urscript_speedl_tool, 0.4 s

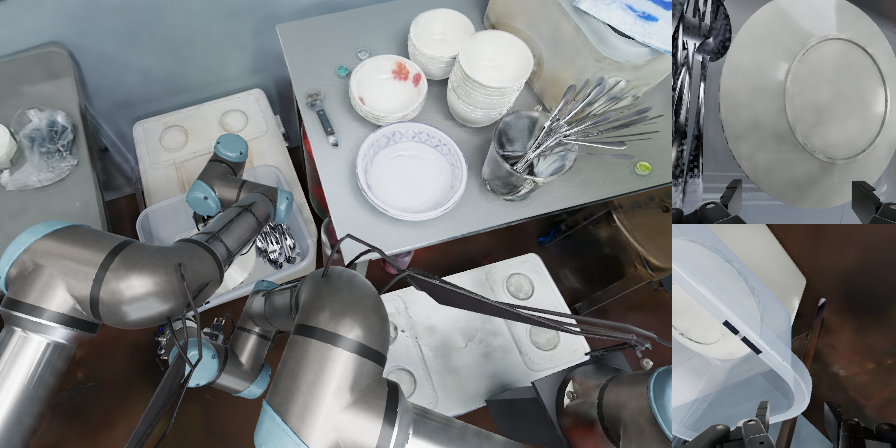R -393 1008 203, -50 75 44, -35 29 -89, 50. L -330 1118 479, -31 93 -20, -78 -37 -51, 88. Camera 756, 0 92 39, 100 0 0

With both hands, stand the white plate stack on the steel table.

speedl(in_tool([0.005, 0.000, 0.012, 0.00, 0.00, 0.00]), a=5) # right
rq_move(108) # right
speedl(in_tool([0.000, -0.005, 0.010, 0.00, 0.00, 0.00]), a=5) # left
rq_move(0) # left
